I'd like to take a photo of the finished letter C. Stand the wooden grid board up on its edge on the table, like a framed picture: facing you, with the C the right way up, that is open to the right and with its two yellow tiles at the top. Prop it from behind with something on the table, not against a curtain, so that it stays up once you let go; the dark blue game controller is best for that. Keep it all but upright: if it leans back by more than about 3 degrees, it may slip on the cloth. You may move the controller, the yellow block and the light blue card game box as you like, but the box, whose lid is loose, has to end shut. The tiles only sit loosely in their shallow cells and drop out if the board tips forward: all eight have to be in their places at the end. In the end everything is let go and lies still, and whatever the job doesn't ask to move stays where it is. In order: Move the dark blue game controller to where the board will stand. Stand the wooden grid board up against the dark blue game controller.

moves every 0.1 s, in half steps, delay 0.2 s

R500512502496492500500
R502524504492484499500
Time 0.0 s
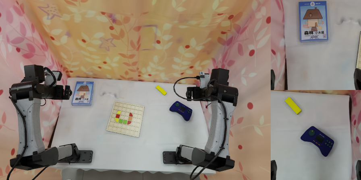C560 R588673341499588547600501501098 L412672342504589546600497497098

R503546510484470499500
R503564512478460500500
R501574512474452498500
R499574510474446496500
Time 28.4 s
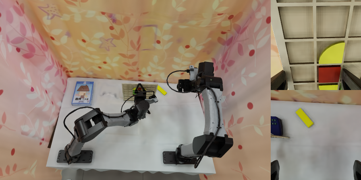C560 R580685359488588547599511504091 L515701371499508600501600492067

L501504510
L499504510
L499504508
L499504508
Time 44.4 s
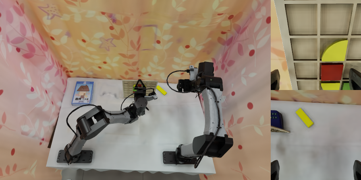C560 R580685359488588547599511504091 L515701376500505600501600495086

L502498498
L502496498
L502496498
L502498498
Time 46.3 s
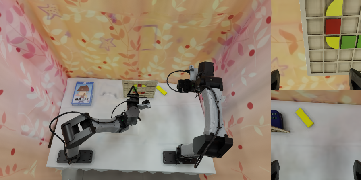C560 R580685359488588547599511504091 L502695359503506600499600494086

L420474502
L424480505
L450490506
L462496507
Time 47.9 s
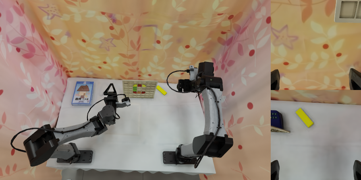C560 R580685359488588547599511504091 L476683357501504600504600496086

L497514508496500506500
L497512508498500506500
L498510506
L500510504
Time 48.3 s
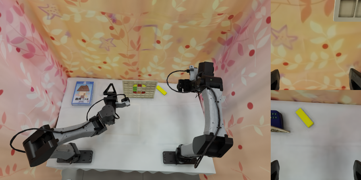C560 R580685359488588547599511504091 L476684358501504600503600496086

L502506502
L502506502
L500504502
hold
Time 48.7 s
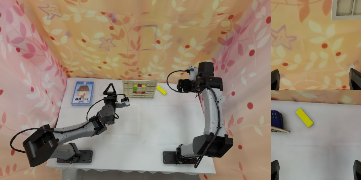C560 R580685359488588547599511504091 L476684358501505600500600495086

hold
hold
hold
hold
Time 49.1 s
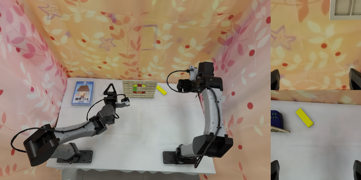C560 R580685359488588547599511504091 L476685358501505600500600495086

hold
hold
hold
hold
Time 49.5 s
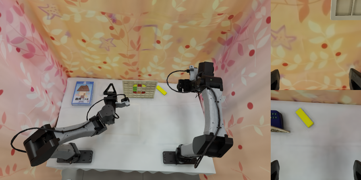C560 R580685359488588547599511504091 L476685358501505600501600495086

hold
hold
hold
hold
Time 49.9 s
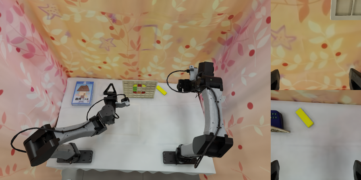C560 R580685359488588547599511504091 L476685358501505600501600495086

hold
hold
hold
hold
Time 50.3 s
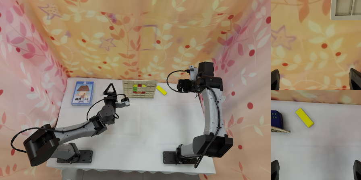C560 R580685359488588547599511504091 L476685358501505600501600495086

done
